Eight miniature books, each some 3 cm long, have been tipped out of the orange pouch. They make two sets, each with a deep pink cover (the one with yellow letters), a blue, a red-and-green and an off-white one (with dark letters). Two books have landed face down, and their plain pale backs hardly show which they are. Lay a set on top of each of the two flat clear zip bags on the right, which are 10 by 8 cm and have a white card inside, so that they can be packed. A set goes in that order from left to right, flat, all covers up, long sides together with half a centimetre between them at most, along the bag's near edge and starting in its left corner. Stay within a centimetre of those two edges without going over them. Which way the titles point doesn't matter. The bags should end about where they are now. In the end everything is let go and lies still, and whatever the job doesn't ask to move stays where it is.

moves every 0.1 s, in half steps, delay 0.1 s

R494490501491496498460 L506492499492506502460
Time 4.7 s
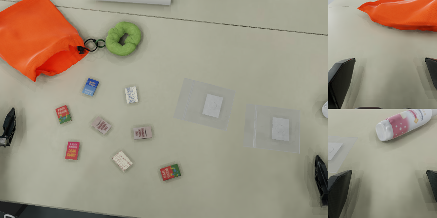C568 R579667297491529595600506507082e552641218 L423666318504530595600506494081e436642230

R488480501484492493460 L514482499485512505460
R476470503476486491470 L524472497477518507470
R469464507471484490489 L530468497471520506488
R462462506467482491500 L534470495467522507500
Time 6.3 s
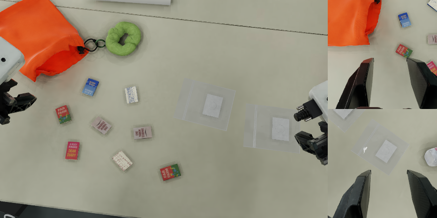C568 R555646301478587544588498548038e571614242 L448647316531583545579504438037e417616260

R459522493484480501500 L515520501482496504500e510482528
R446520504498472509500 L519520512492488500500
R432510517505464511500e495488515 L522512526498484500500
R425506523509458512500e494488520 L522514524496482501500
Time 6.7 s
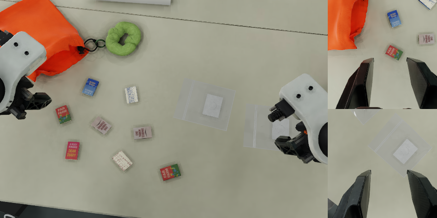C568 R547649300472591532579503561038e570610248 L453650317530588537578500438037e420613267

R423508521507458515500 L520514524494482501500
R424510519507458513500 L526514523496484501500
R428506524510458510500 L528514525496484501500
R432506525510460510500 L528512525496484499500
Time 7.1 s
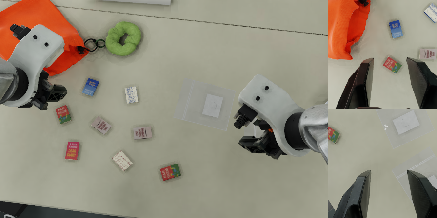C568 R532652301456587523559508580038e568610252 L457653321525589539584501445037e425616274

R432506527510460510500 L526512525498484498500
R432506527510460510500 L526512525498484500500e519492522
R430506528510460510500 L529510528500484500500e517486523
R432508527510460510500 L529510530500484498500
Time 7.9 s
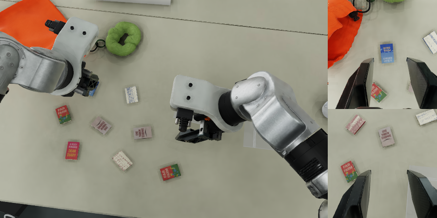C568 R504658306437577500510508599038e556616265 L468660329516591539592500460037e435618281

R470504523509480504500 L513502520502490500500
R472504521507480505500 L512502518502492500500
R469504519508480507500 L512502518502492500500
R478504519507486505500 L508498519504494499500
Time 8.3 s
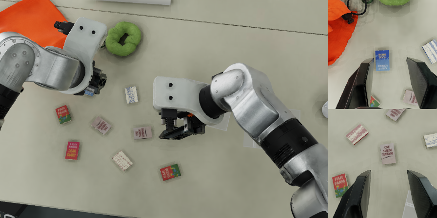C568 R497661307434575492495506600038e549618269 L470664330514591538594500465037e438620283

R483500518507488503500 L508494517504494499500
R489500515506494501500 L507496515
R497502513506498499500 L509500512
R496504511 L506502511
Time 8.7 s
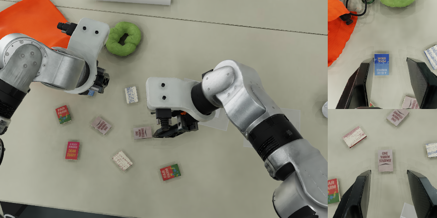C568 R495664308433573488488505599038e544619270 L471665332512591539595501468037e439620283

R494508511 L504504509
R496508509 L504506507
R498502509 L504500507
R498498509 L504496507
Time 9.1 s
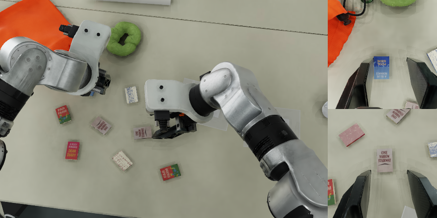C568 R494666308433574488488505599038e543620271 L471668332512591539595502468037e440621283

R496494509 L504492507
R496494509 L504492507
R498492509 L504490507
R498492509 L504490507
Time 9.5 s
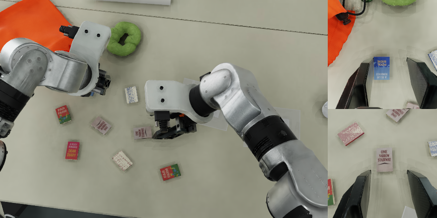C568 R494666308433574488488505599038e543620271 L471668332512591540595502468037e440621283

R498492509 L504492507
R499492506 L503492505
R499494504 L503494503
R498496502 L502496502
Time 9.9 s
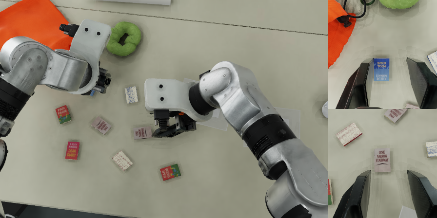C568 R494666309434574489488504599038e542620271 L471667333512591540595501468037e440621283

hold
hold
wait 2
R490506494 L492508493
R483512489500498500500 L485514487
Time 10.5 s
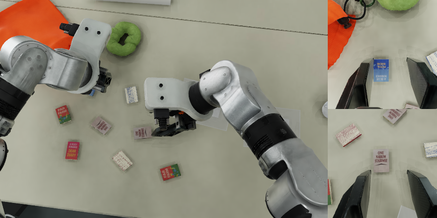C568 R494665309433574490488503599038e542620271 L471667333512591540595501468037e440621283

R480516484500496500500 L478516484
R486518483 L481512488
R489516486 L484510491
R491514488498498500500 L488508492
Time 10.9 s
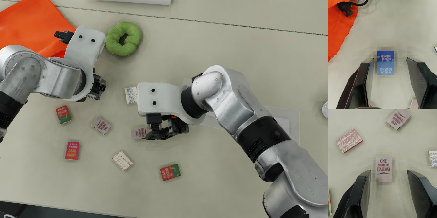C568 R491667308433574490487502599038e542621271 L469670330513591540595501468037e437623281

R496518491 L489512496
R500520492 L493516497
R503524495 L494520499
R503520495 L495518497
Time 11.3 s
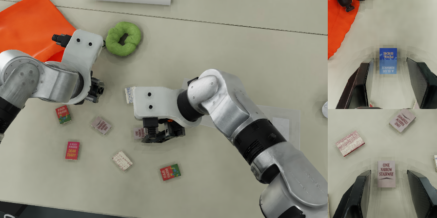C568 R490668307433573489486502599038e541622270 L468671330513590541595501468037e436623280

R503516495 L497514497
R503510495 L495510497
R503510495 L495508495
R503508493 L493508495
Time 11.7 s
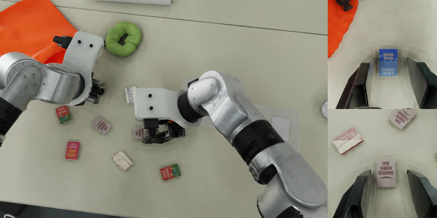C568 R490670307433573489486502599038e540622270 L468672330513590541595501468037e436624280

R503508493 L495508495
R501506496 L495506495
R502504498 L495506495
R502504498 L495506495
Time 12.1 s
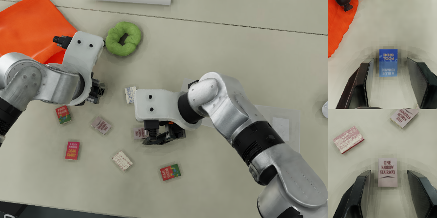C568 R490670307433573489486502599038e540623270 L468672330514590541595500468037e436624279

R502504498 L497506495
R502504498 L497506495
R502504498 L497506495
L497506497
R502504498498500498474 L497506497498502500475
R502502498498500498474 L497506495498502500475
R503502503500502498486 L495506495498500502486
R503502505502502498492 L495506495498500502492
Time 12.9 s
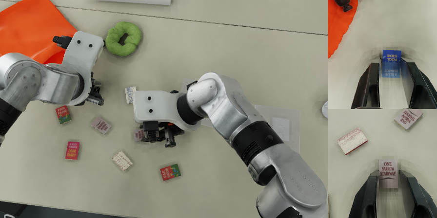C568 R490670306433573487484503599020e540623270 L468672330514590541595500468020e436624279

R503502505502502498492 L497506495496500501492
R503502505502502500492 L497506495496500501492
R503502505 L497506495
R503502505 L497504497
R503502503 L497504497
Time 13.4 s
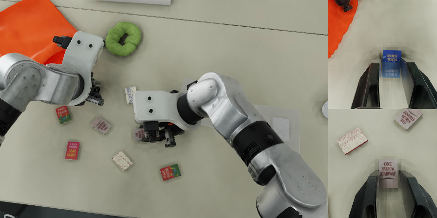C568 R490670306433573487484503599020e540623270 L468672330514590542595500468020e436624279

R503502503 L497504497
R503502505 L497504497
R503504503 L497504497
R503504503 L497504497
R503502503 L497504497
R503488505 L497490497
R503476503 L495476497
R515468501500512498490 L505470497502500500490
R516462500500520502490 L521464502509498496490
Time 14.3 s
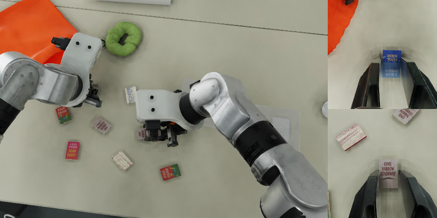C568 R492670306435575489487504599020e542622269 L467672328512591539595501468020e436624279

R524460499501532506490 L539462502515498493490
R534464497501540506490 L549464497516498490490
R540464495503544505490 L554466496516498490490
R538464496503542505490 L554466496516498490490
